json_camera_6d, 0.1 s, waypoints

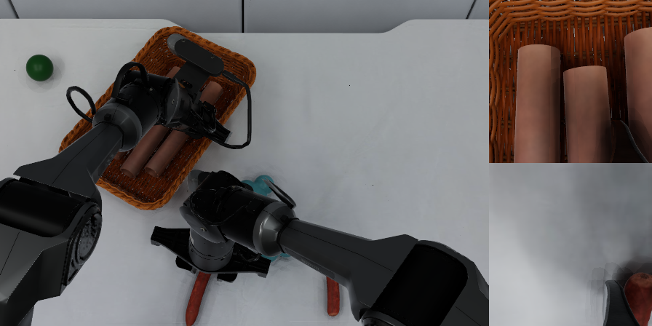R -50 147 948, -8 44 89, 96 28 -5, 31. L -78 -78 1043, 17 0 99, 85 51 -14, 33. Camera 931, 0 -46 -89
{"right": {"position": [-0.050, 0.147, 0.948], "rotation": [0.270, -0.852, 0.449, 0.960, 0.277, -0.052], "gripper": 0.031}, "left": {"position": [-0.078, -0.078, 1.043], "rotation": [0.504, -0.860, -0.087, 0.848, 0.511, -0.141], "gripper": 0.033}}

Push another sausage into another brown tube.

{"right": {"position": [-0.051, 0.149, 0.954], "rotation": [0.273, -0.850, 0.451, 0.958, 0.284, -0.046], "gripper": 0.030}, "left": {"position": [-0.077, -0.078, 1.046], "rotation": [0.503, -0.860, -0.084, 0.847, 0.510, -0.149], "gripper": 0.032}}
